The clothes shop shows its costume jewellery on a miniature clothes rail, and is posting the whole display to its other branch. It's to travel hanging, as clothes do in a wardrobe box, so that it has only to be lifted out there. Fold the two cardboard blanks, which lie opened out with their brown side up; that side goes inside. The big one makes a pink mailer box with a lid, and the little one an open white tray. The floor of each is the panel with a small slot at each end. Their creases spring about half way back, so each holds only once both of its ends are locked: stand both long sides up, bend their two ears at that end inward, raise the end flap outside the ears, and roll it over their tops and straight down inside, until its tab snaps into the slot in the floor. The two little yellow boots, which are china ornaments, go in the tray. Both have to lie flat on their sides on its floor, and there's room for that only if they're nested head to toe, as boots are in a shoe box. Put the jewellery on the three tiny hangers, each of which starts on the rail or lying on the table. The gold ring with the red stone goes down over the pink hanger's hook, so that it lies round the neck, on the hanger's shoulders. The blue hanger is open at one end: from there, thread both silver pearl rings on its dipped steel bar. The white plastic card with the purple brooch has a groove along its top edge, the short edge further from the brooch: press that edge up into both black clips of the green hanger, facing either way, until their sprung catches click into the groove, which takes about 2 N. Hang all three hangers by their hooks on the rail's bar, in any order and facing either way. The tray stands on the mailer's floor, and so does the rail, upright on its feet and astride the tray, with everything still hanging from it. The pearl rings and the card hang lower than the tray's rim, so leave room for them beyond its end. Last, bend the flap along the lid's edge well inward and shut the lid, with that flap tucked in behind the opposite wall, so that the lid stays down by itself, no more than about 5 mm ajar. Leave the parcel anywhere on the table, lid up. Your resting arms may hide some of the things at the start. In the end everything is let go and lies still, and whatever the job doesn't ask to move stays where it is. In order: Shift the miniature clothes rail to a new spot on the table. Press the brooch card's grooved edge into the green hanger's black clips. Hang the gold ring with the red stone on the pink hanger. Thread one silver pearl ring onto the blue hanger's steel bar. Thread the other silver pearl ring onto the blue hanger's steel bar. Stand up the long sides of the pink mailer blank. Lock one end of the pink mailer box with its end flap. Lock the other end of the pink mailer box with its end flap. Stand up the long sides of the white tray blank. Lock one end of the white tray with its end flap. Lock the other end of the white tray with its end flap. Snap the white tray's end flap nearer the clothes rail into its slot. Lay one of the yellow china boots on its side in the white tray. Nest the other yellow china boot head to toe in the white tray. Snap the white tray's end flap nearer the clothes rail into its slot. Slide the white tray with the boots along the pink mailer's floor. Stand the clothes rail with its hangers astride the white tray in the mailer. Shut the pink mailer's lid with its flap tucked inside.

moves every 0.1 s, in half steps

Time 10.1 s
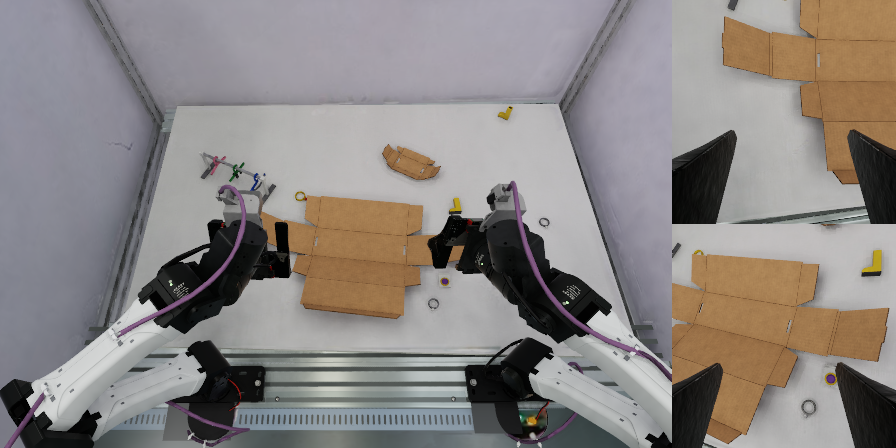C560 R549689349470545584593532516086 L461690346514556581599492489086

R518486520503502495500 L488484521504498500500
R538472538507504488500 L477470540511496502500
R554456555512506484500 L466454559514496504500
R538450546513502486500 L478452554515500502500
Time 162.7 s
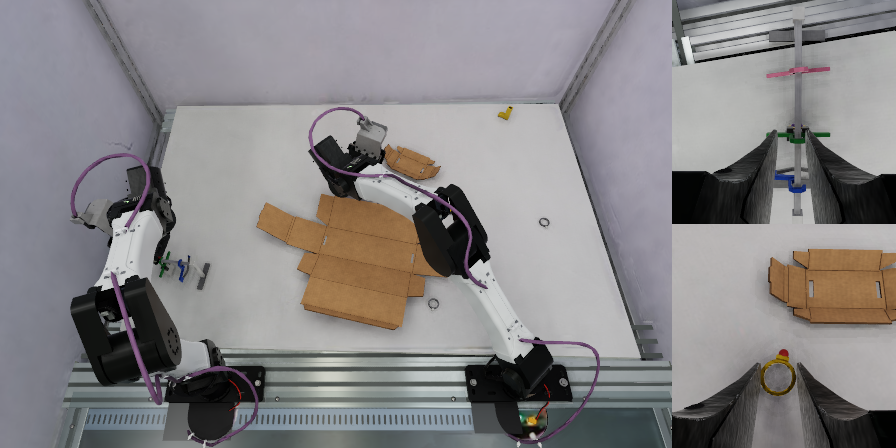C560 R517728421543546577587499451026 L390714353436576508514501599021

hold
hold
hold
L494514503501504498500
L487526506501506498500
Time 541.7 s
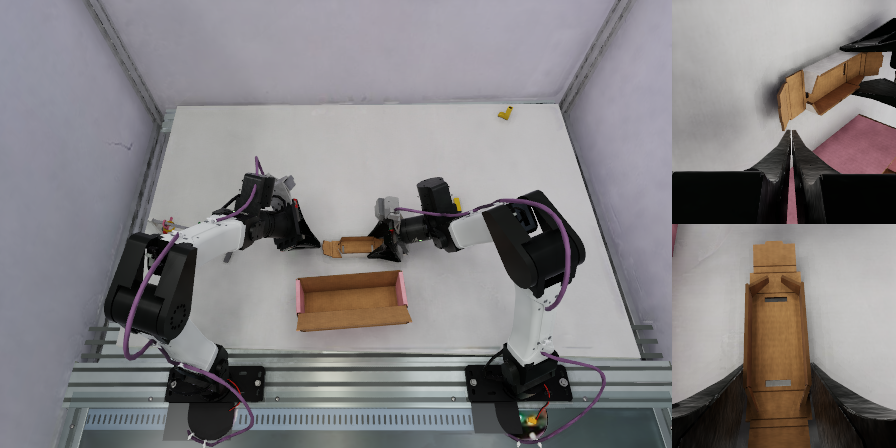C560 R510735367406534498498501600045 L483727368564569534575434495000

R500502496501500494490 L477550507496478502500
R500504496501500494490 L481538509501486503500
R500502496501500494490 L481522509502490504500
R500502496501500494490 L481514509503492502500
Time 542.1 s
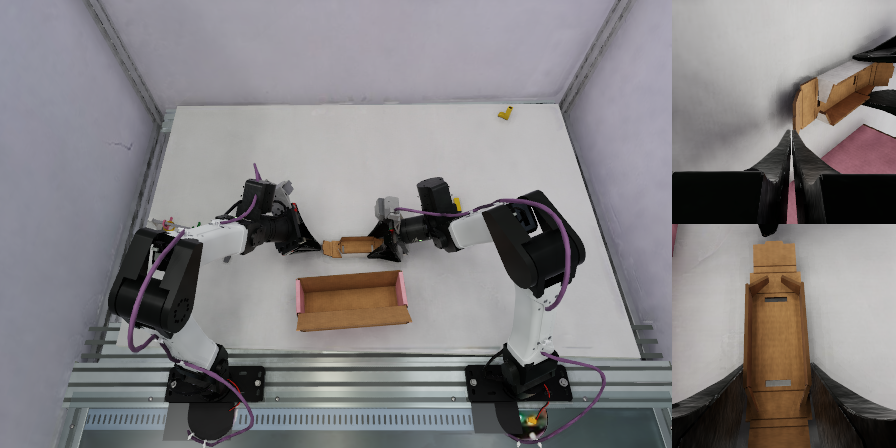C560 R510735367406534498498501600045 L483731368563569536574433501000

R500504496501500494490 L479516504502492504500
R500502496501500494490 L478518501500492504500
R500502496501500494490 L481516501500492504500
R500502496501500494490 L488510500500496504500
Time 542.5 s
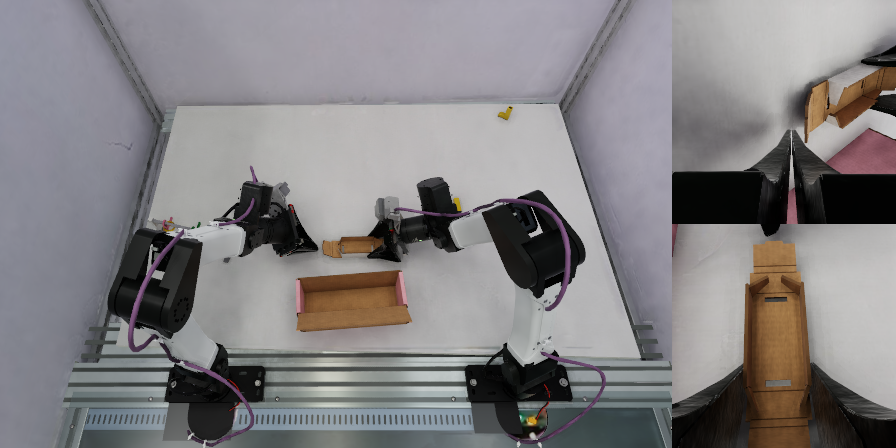C560 R510735367406534498498501600045 L481733368561570538575433503000

R500502496501500494490 L495504501
R500502496501500494490
R500504496501500494490
R500502496501500494490
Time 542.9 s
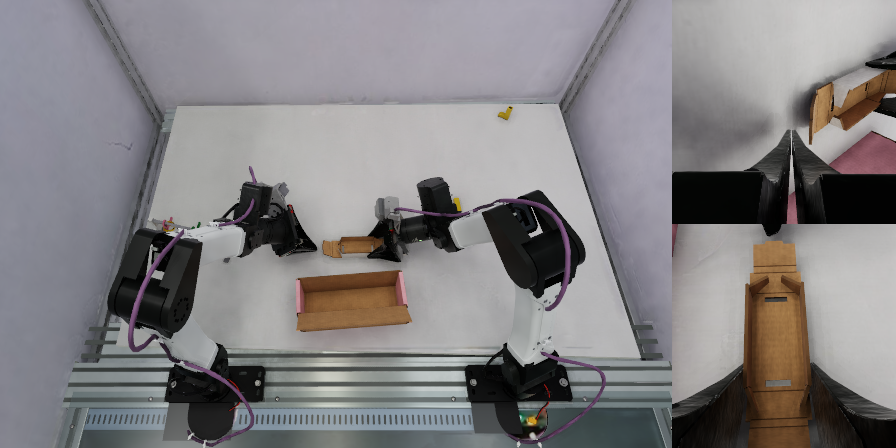C560 R510735367406534498498501600045 L480733369560570539575434504000

R500502496501500494490
R500502496501500494490 L505510499
R500502496501500494490 L512522500
R500502496501500494490 L510522499
R500502496501500494490 L510518499
R500502496501500494490 L520504498500502496500
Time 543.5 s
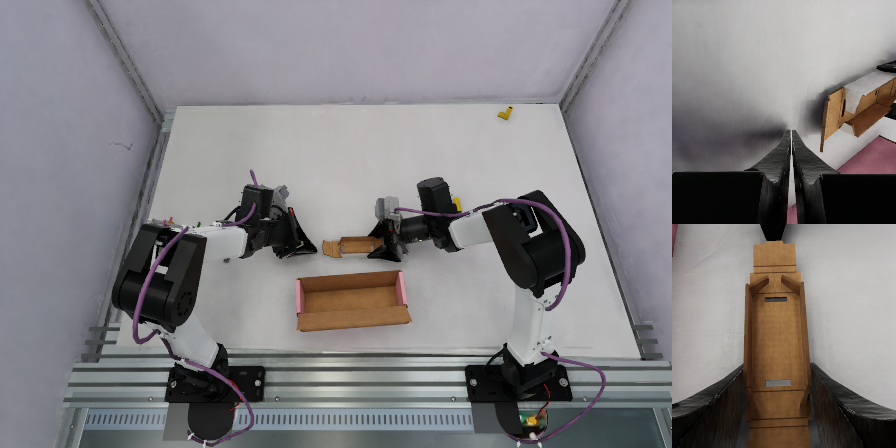C560 R510735367406534498498501600045 L480736369559571539575434504000

R500504496501500494490 L531498499502502492500
R500502496501500494490 L540498498501502491500
R500502496501500494490 L547500495499504490500
R500502496501500494490 L542492495498504483514
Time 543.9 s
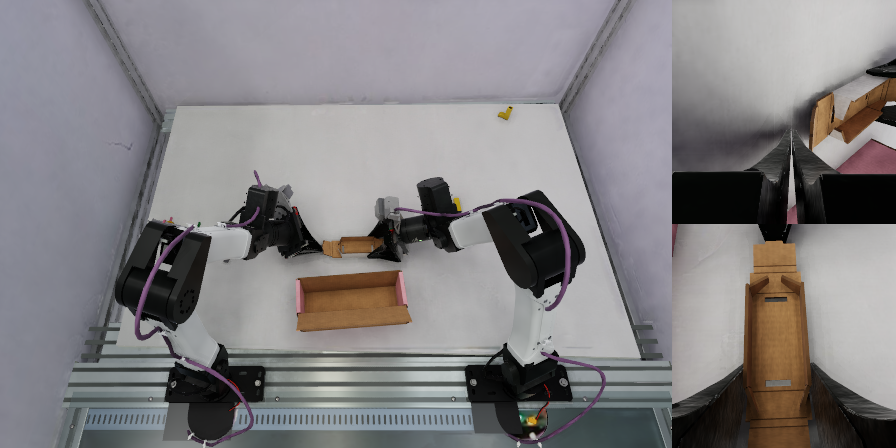C560 R510735367406534498498501600045 L484736369561568539573432504000

R500504496501500494490 L537482496500502477508
R500502496501500494490 L532478498500502472512
R500502496501500494490 L532480493500504468500
R500502496501500494490 L535480492500506472507
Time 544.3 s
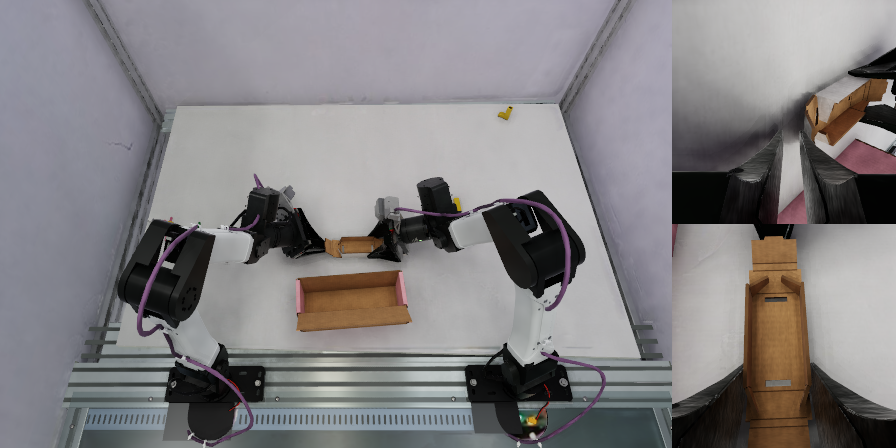C560 R510735367406534498498501600045 L487735369567562540567426505012

R500502496501500494490 L534482494500506477500
R500502496501500494490 L532480498501506482500
R500502496501500494490 L532480498501506482500
R500502496501500494490 L532484493501508487500
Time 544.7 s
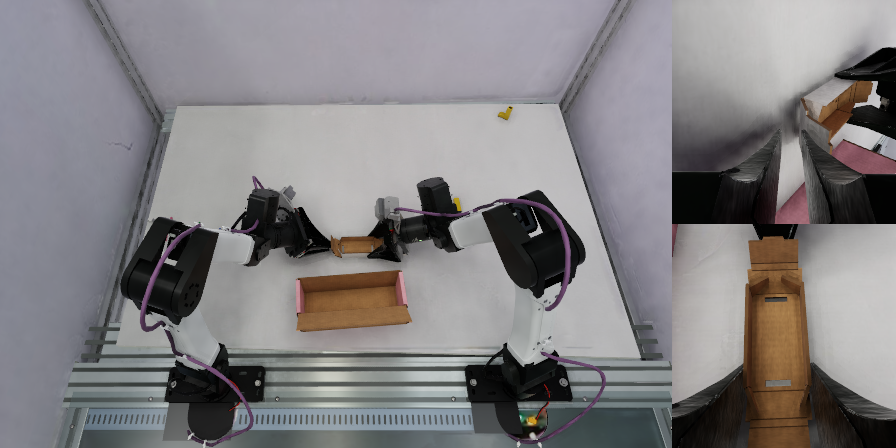C560 R510735367406534498498501600045 L489734370570559541562422505014

R500502496501500494490 L532488493500508488500
R500502496501500494490 L533488491501508491500
R500504496501500494490 L536488491500508493500
R500502496501500494490 L533488491500508493500
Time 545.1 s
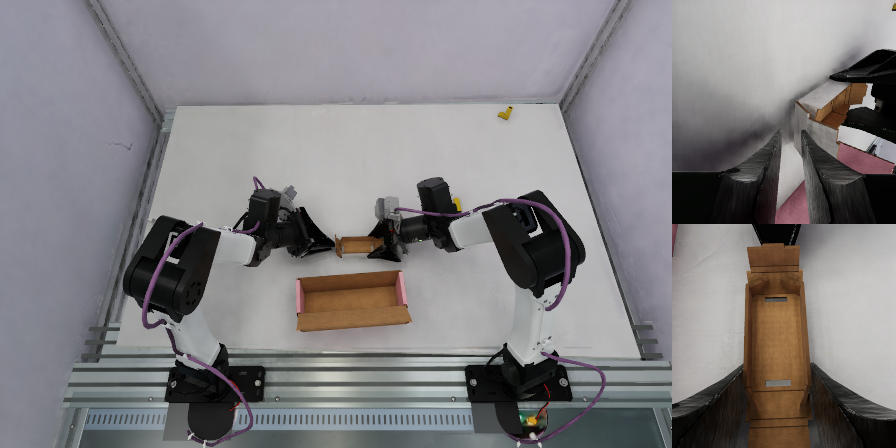C560 R510735367406534498498501600045 L490734370571557541561421505014

R500502496501500494490 L528488491501508494500
R500502496501500494490 L525490494501508494500
R500502496501500494490 L524488495503508495500
R500504496501500494490 L524488495503506495500
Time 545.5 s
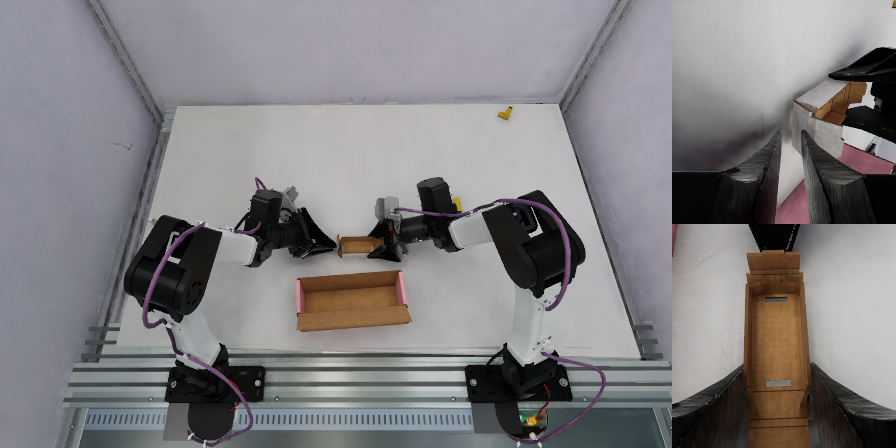C560 R510735367406534498498501600045 L491734370572557541560420506014

R500502496501500494490 L522488494503506495500
R500502496501500494490 L521488496501506494500
R500504496501500494490 L513492498500504496500
R500502496501500494490 L507494500
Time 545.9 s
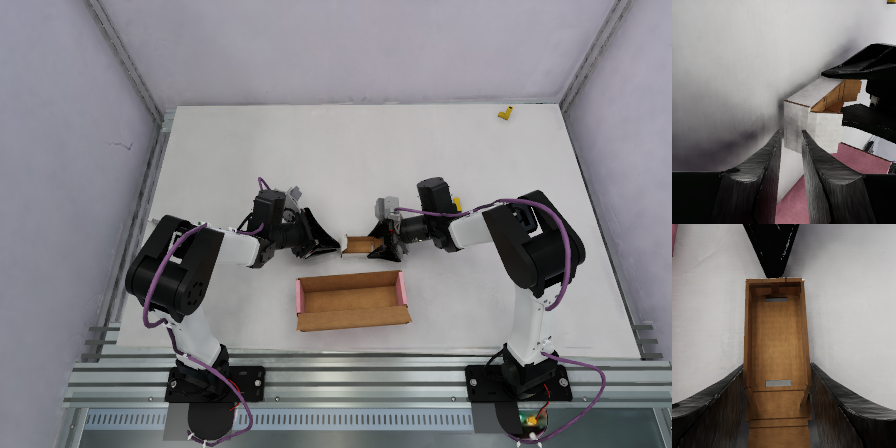C560 R510735367406534498498501600045 L493733369573556540559420504014

R500502496501500494490 L504494500
R500502496501500494490 L504494500
R500502496501500494490 L504494500
R500504496501500494490 L504494500
R500502496501500494490 L504494500
R500502496501500494490 L504494500
R500502496501500494490 L504494500
R500502496501500494490 L504494500
R499502497 L503494499
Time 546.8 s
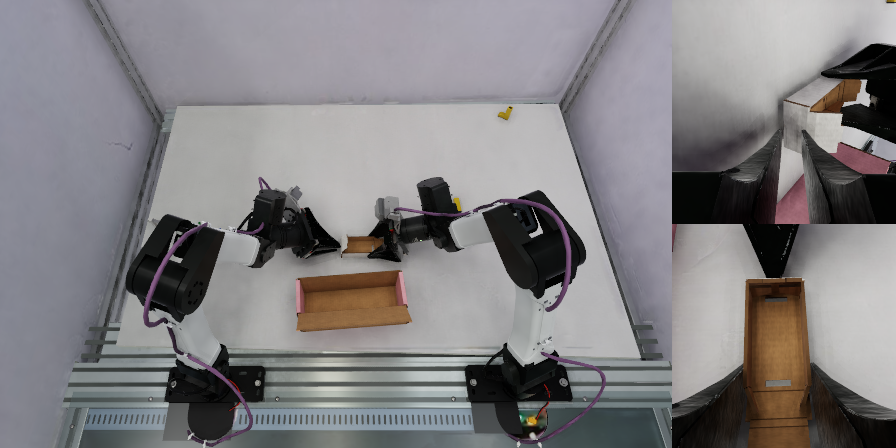C560 R510735367406535498499501600045 L493733369573556540559419504014

R499502497 L503494499
R499502497 L503494499
R499502497 L503496499
R499502497 L503496499
R499502497 L503496499
R499502497 L503496499
R499502497 L503496499
R499502497 L503496499
R499502497 L507494500502502501505
R499502497 L512492500502502501505
R499502497 L516490500501502503506
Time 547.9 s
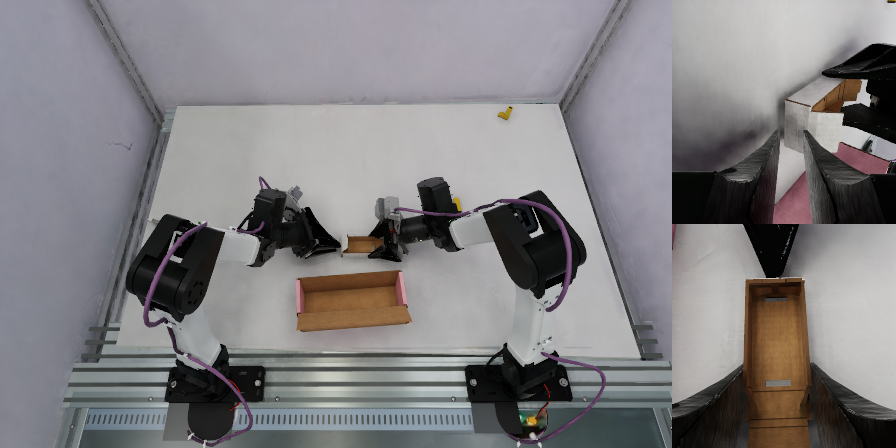C560 R510735367406535499499501600045 L493733369573556539559420505017

R498502496 L520488502
R498502496 L520488502503502511500
R498502496 L522490501505502519500
R496502495 L522490501505502526500
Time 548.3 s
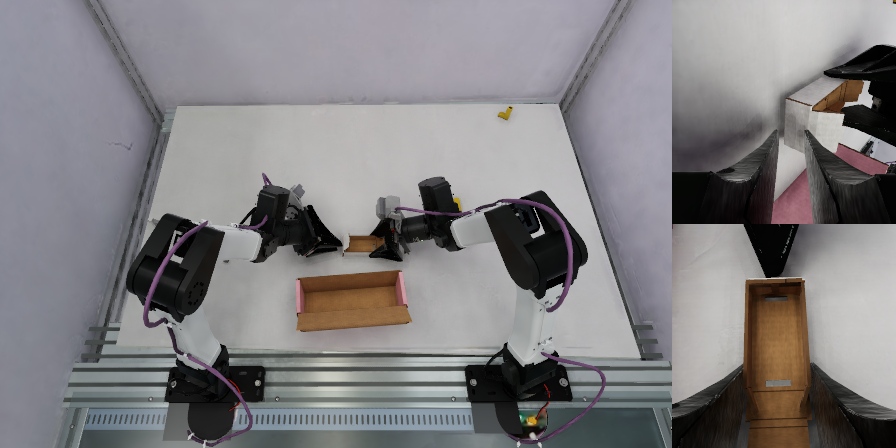C560 R511735368407536500500501600045 L494733370571560538562422507019

R492502493 L519492499507502532500
R489502491 L516496496508502535500
R488502488 L513502494506500538500
R487502490 L487520495501494542500
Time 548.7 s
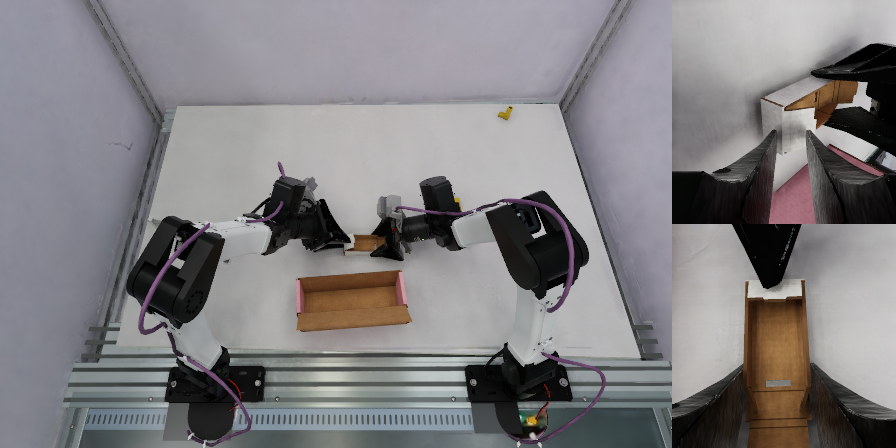C560 R511735368407536500501501600045 L498730370565566537571429503022

R487502490 L487522495502494545500
R487502490 L485522494502496536500
R487502490 L484520495503496527500
R487502490 L484520495502496520500
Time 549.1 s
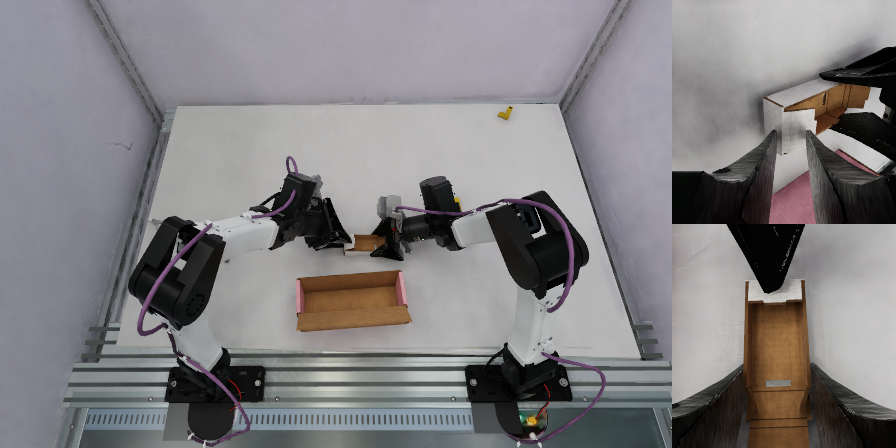C560 R511735368407536500501501600045 L499730370557573537578437504022

R487502490 L484518495503498515500
R487502490 L484520495503498515500
R487502490 L484518495503498515500
R487502490 L484518495502498513500
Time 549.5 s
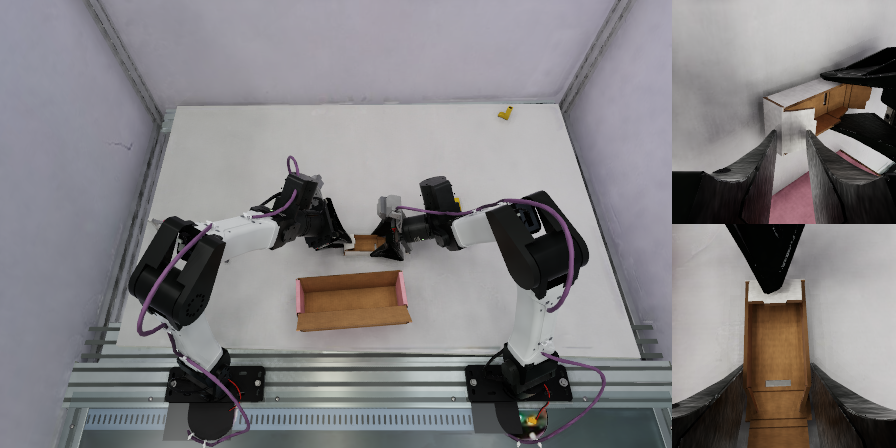C560 R511735368407536500501501600045 L499730370557574537578438503022

R487502490 L484518495502496513500
R487502490 L484518495502496513500
R487502490 L484518495502496513500
R487502490 L484518495500498512500
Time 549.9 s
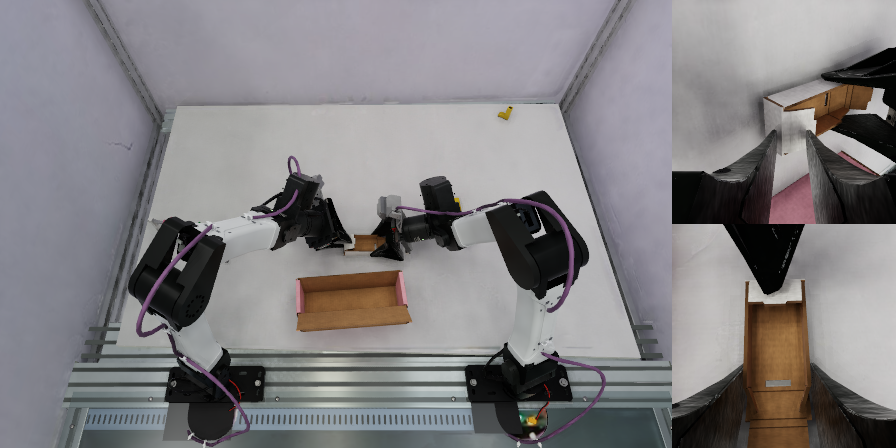C560 R511735368407536500501501600045 L499730370556574538579439503022

R487502490 L484518495499498509500
R487502490 L484518495499498509500
R487502490 L482518494499498509500
R487502490 L480516495499498509500
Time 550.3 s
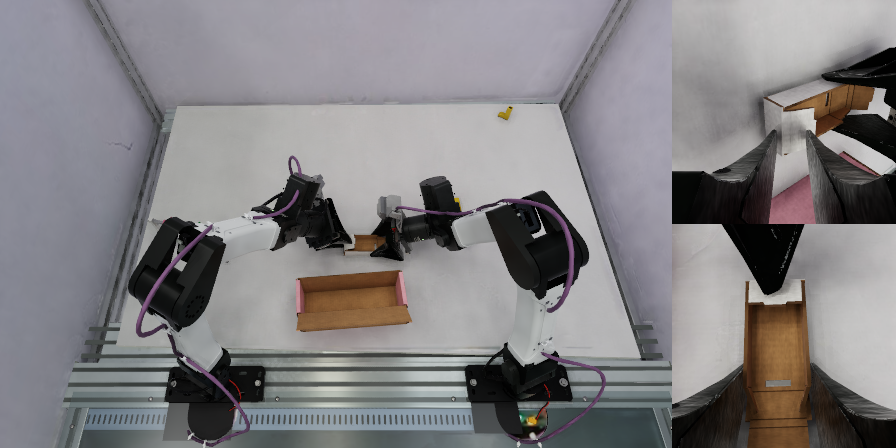C560 R511735368407536500501501600045 L499730370555574539580440502022

R487502490 L478516494498498508500
R487502490 L475516495496496507500
R487502490 L475516495497496505500
R487502490 L475514495497496505500
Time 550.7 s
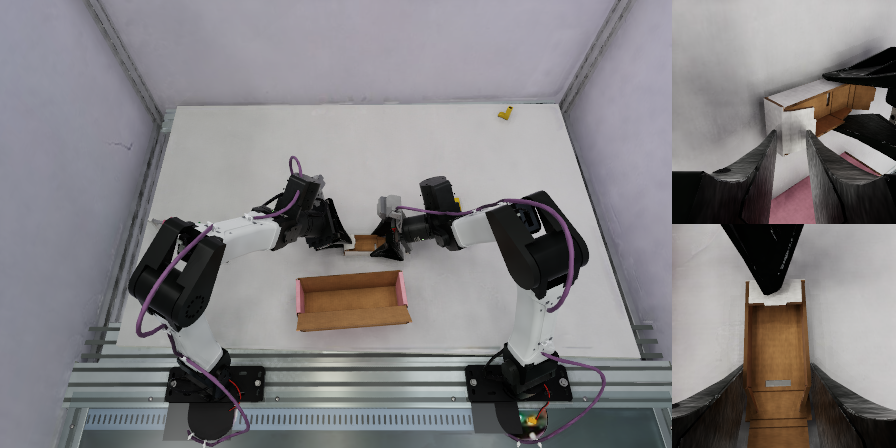C560 R511735368407536500501501600045 L499730370555574539580440501022

R487502490 L475514495497496505500
R487502490 L477512496497496505500
R487502490 L478510499497496505500
R487502490 L478510499497496505500
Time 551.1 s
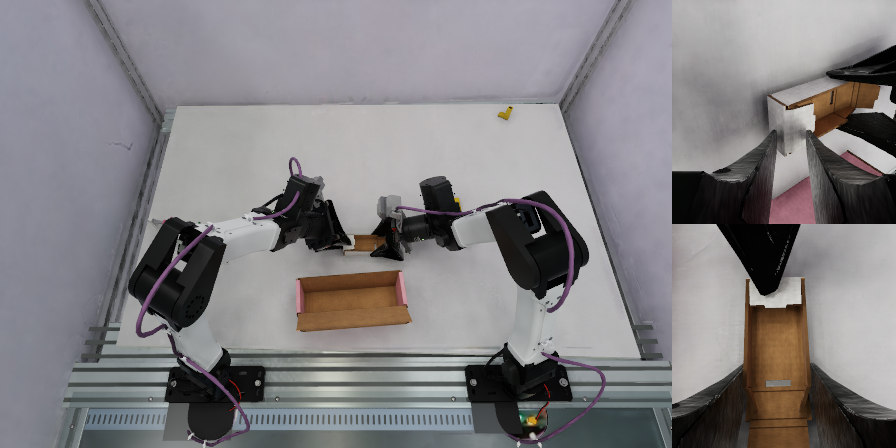C560 R511735368407536500501501600045 L498731370554575538580441502022

R487502490 L479510500497496505500
R487502490 L483508497
R487502490 L487506499
R487502490 L488504500
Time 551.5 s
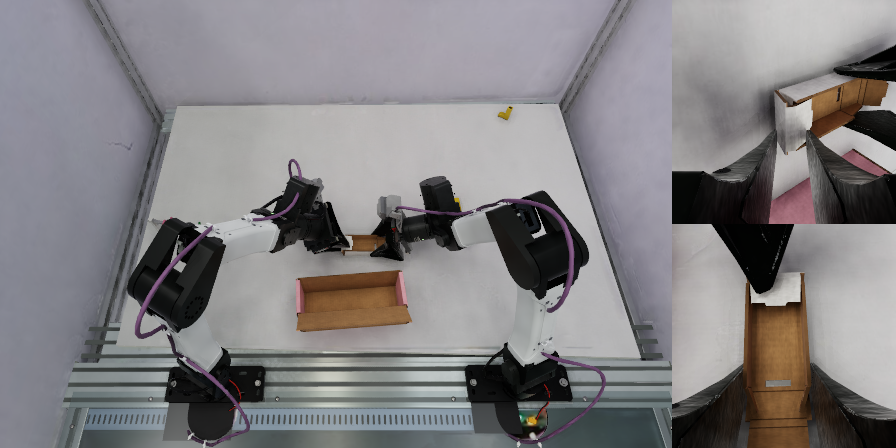C560 R511735368407536500501501600045 L497732369553576538581442502022

R487502490 L492502502
R488502488 L494502503
R487502490
R487502490
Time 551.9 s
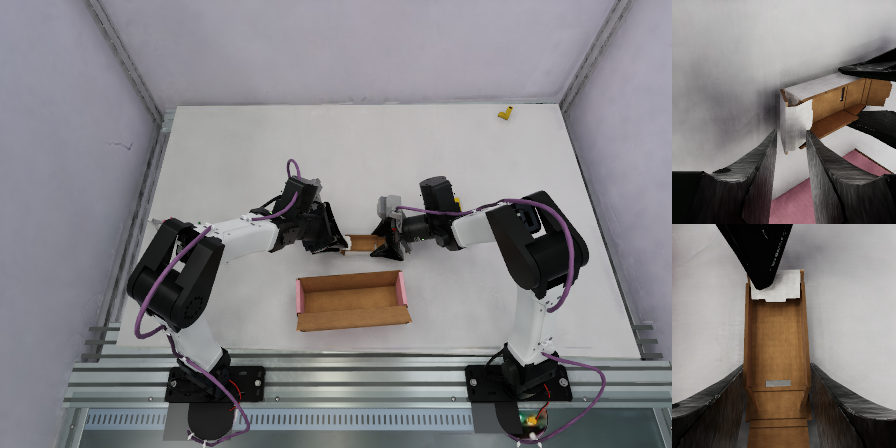C560 R511735368407536500501501600045 L496732369553576537582442503022

R487502490
R487502490 L502500504
R487502490 L508500507
R487502490 L511500509501502498500
R487502490 L515500511
R487502490 L518500513
R487502490 L520500514500504500500
R487502490 L519502516501504510495
R487502490 L519504516501504522495
R488502488 L518506513503502530494
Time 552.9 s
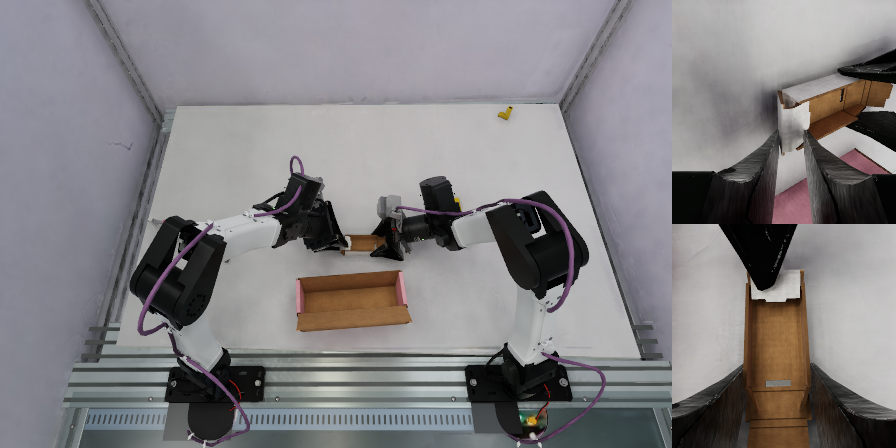C560 R511735368407536500501501600045 L497732369551578535583444503018

R487502490 L513510514504500537500
R487502490 L511510513505500540500
R487502490 L508512514505500540500
R487502490 L506514513505500540495
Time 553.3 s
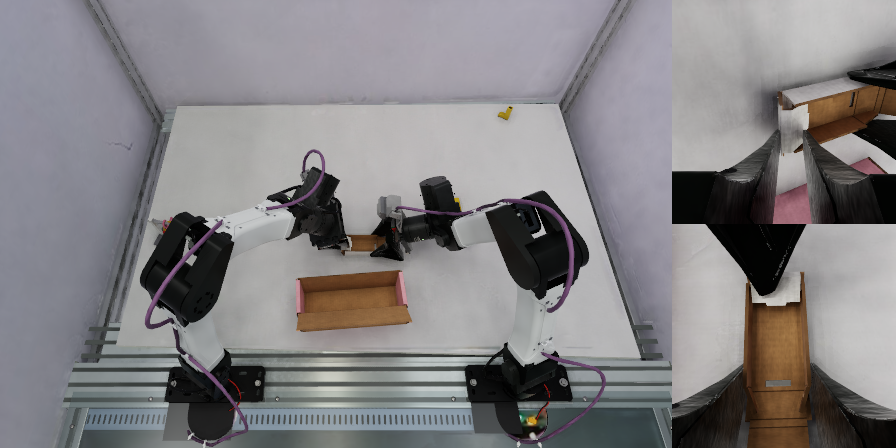C560 R511735368407536500501501600045 L498732369538586535591459502017

R487502490 L505514512506498538505
R487502490 L504514514503498530500
R487502490 L504512514505498519500
R487502490 L502512513505498512500
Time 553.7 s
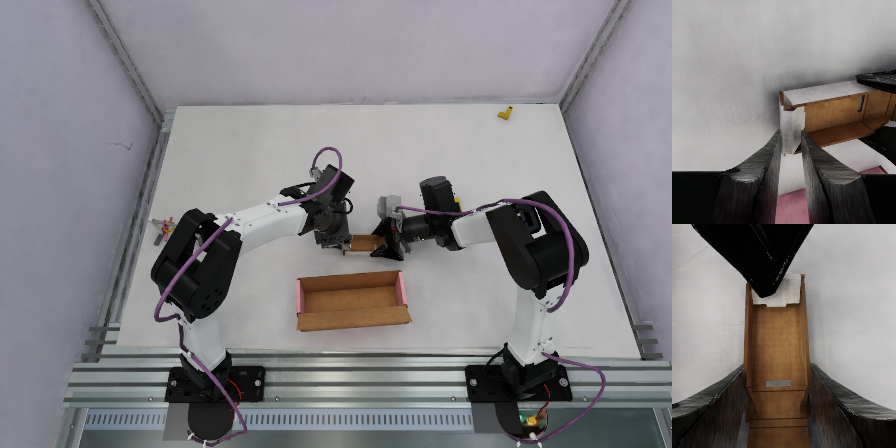C560 R511735368407536500501501600045 L498732369526590535596472501014

R487502490 L505512512505498507500
R487502490 L506512510505498507500
R487502490 L505512512505498507500
R487502490 L505510512503498506500
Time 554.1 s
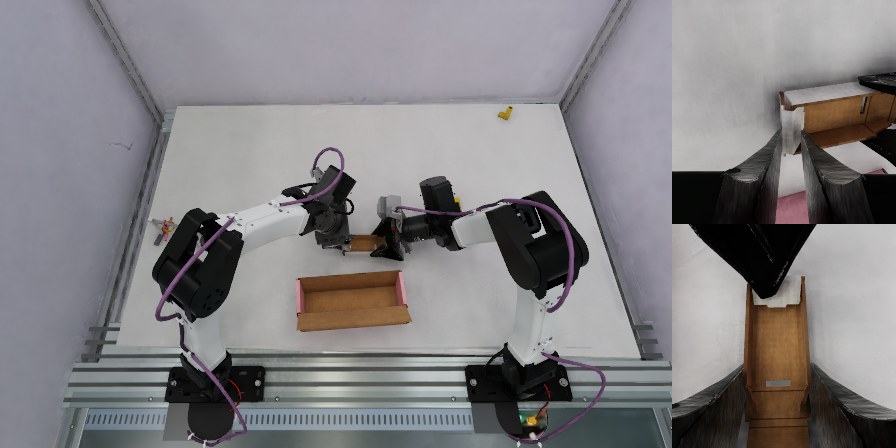C560 R511735368407536500501501600045 L498733369524590535596474501014

R488502488 L503508511
R488502488 L504502509
R487502490 L506494506
R487502490 L507490504
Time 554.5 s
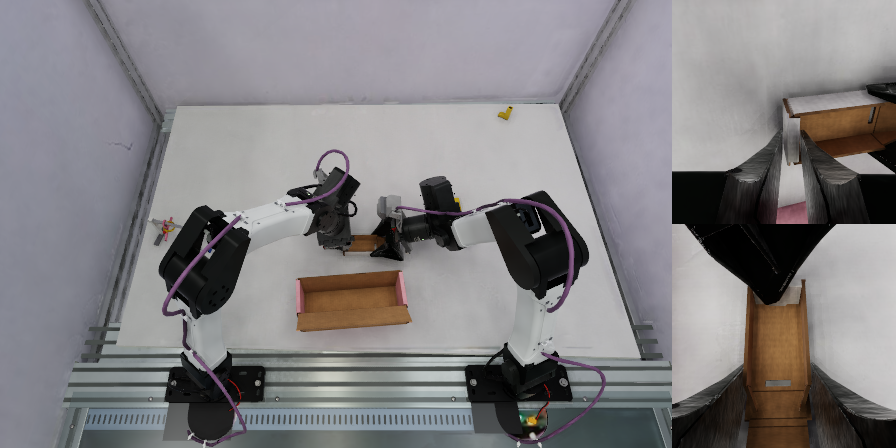C560 R511735368407536500501501600045 L498735370521591536597477501013

R488502488 L507490504
R487502490 L505490503
R487502490 L505490503
R487502490 L505490503
R487502490 L505490503
R487502490 L505490503
R487502490 L505492503
R487502490 L503492502
R488502488 L503494502
R487502490 L503494502
R487502490 L503494502501500505500
R487502490 L503496502501500514500
R487502490 L502496501500500523506
R487502490 L498504499501500531500
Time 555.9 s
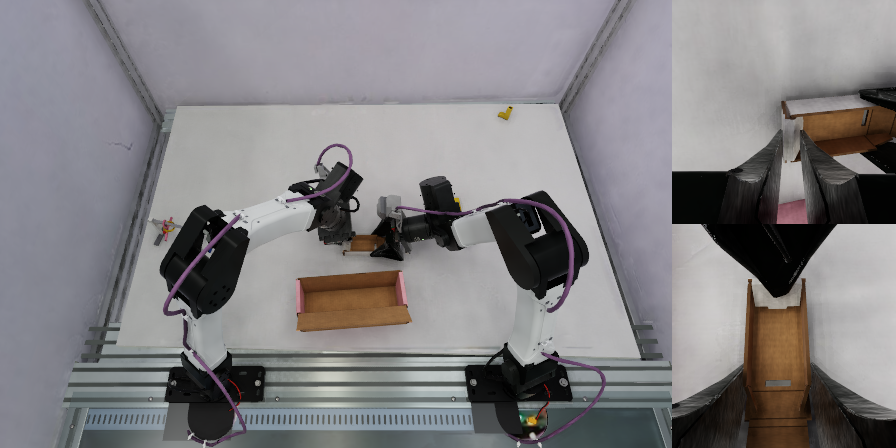C560 R511735368407536500501501600044 L498732372517591537598481502012

R488502488 L498518492497500537504
R488502488 L497520494496500542500
R488502488 L495520493497500533490
R488502488 L495518493497500521490
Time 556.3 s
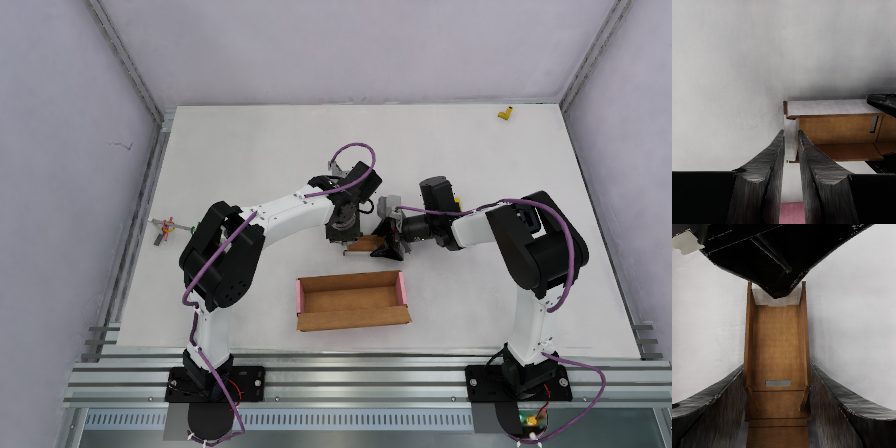C560 R511735368407536500501501600044 L498733372503593537600496501009

R488502488 L495518493498498511491
R488502488 L495518493498498508491
R488502488 L495518493498498508491
R488502488 L495518493496498514491
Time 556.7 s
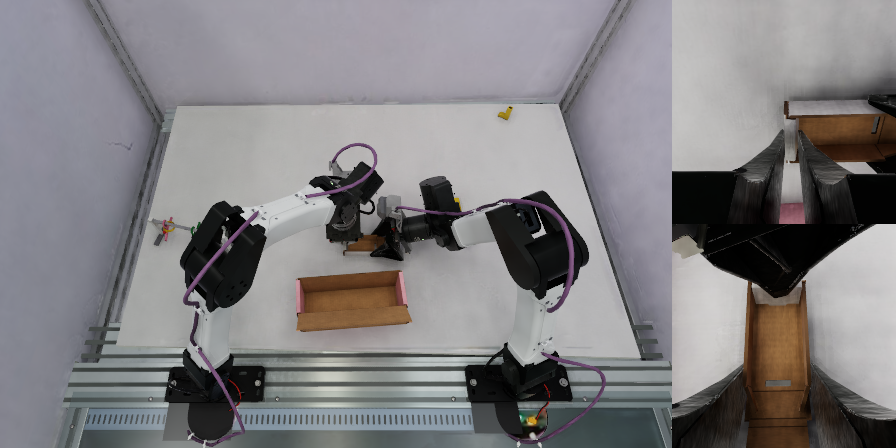C560 R511735368407536500501501600044 L498733372501593538600498500009

R488502488 L494518494497498521491
R488502488 L492518493497498526491
R488502488 L491518492496498527491
R488502488 L491518492497498521491
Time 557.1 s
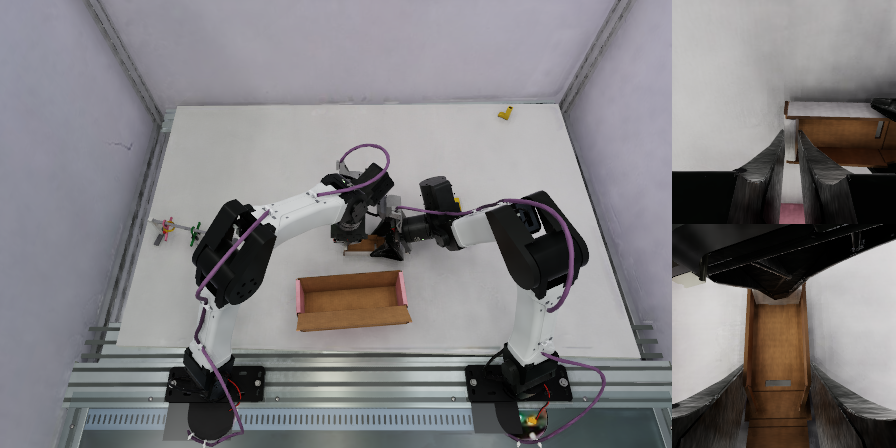C560 R511735368407536500501501600044 L498733372492592537600509500009

R488502488 L490518494496498514491
R488502488 L492518493497498498492
R488502488 L494518494496498486492
R488502488 L493518492496498486492
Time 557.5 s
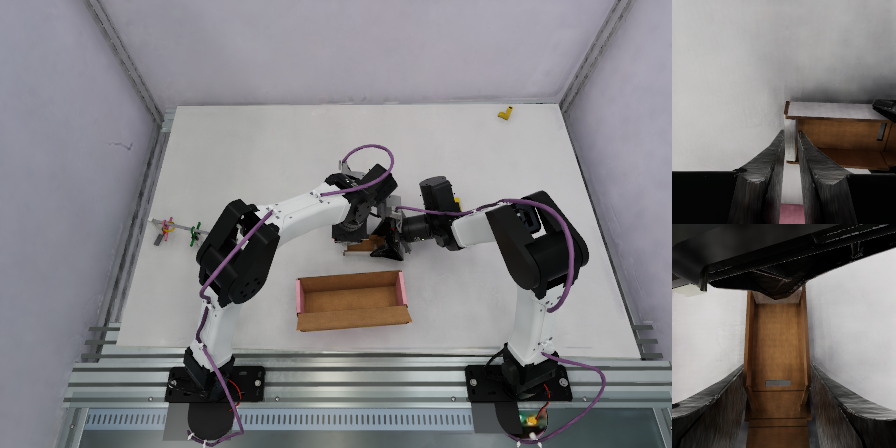C560 R511735368407536500501501600044 L498733372491592538600510500009

R488502488 L497518489496500486492
R488502488 L499518490494500490492
R488502488 L499518490495500493492
R488502488 L499518490494500494492
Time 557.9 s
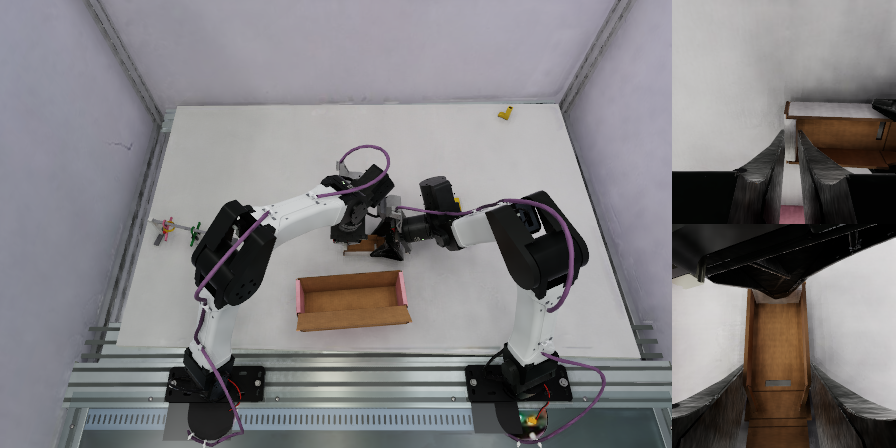C560 R511735368407536500501501600044 L498733372493592539600507501009

R488502488 L499518490494500494492
R488502488 L499516490494500494492
R488502488 L499514490493500496492
R488502488 L498514492
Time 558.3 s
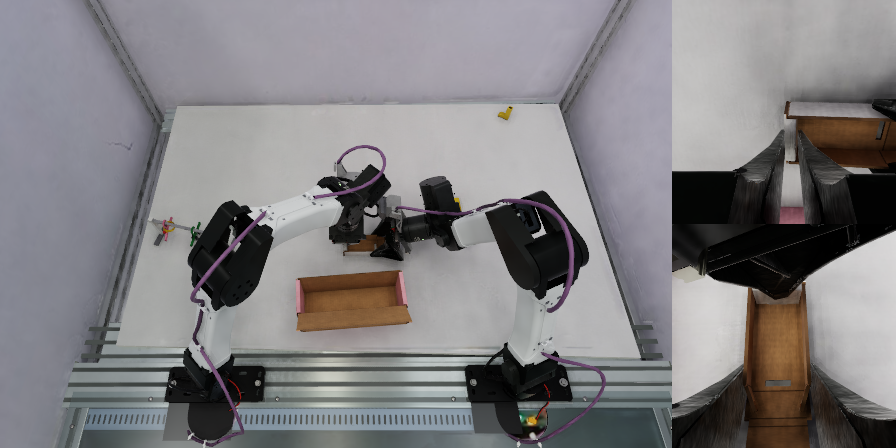C560 R511735368407536500501501600044 L498733372495592539600505501009

R488502488 L498514492
R488502488 L498514492
R488502488 L498512492
R488502488 L498512492
R488502488 L498514492
R488502488 L498514492
R488502488 L498514492
R488502488 L498514492
R488502488 L498512492495500501519
R488502488 L498512492495500501519
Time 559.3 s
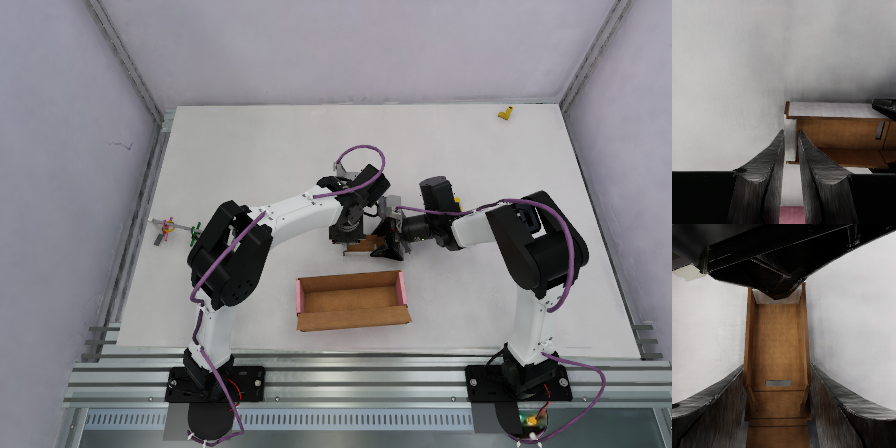C560 R511735368407536500501501600044 L498734371497592538600503501017

R488502488 L498512492495500501517
R488502488 L494506494
R488502488 L492502498499500506500
R488502488 L493498500
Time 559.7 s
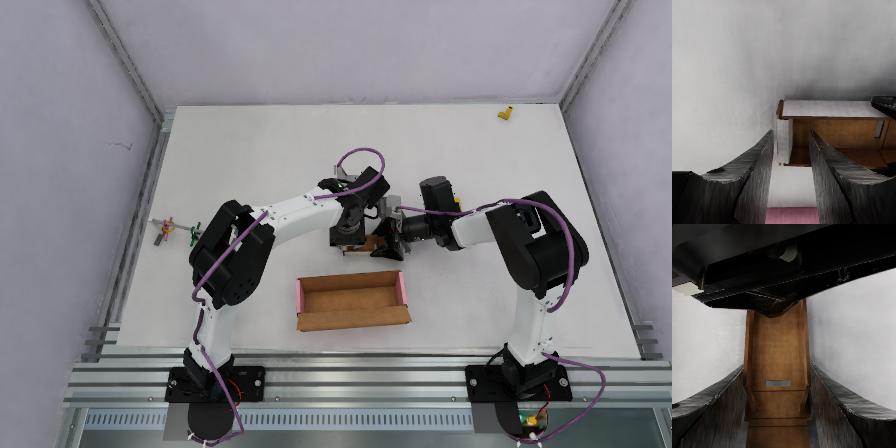C560 R511735368407536500501501600044 L499735371498593536600502501026

R488502488 L493498500
R488502488 L493478500
R488502488 L495458501
R488502488 L496440502
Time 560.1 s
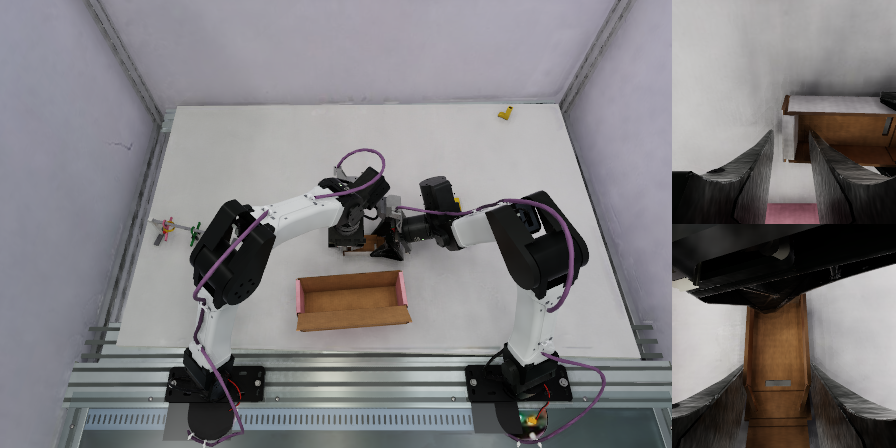C560 R511735368407536500501501600044 L498735370496594534600504500026

R488502488 L500424507
R488502488 L499436506
R488502488 L496450502
R488502488 L496462502507500500500
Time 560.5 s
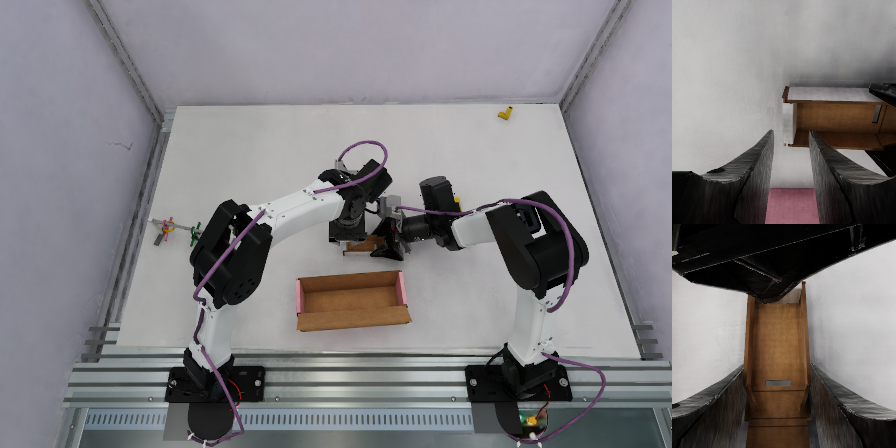C560 R511735368407536500501501600044 L498731370495594533600505500026

R488502488 L498464503507500500500
R488502488 L500464507508500498500
R488502488 L500464507508500498500
R488502488 L503466506509500496500
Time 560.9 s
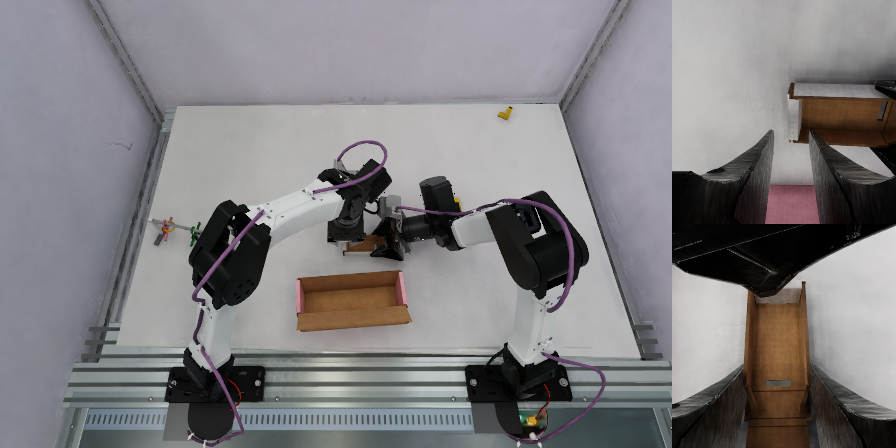C560 R511735368407536500501501600044 L497729370494594533600506501026

R488502488 L505470507507500495500
R488502488 L506482506505500496500
R488502488 L505496503
R488502488 L503506499
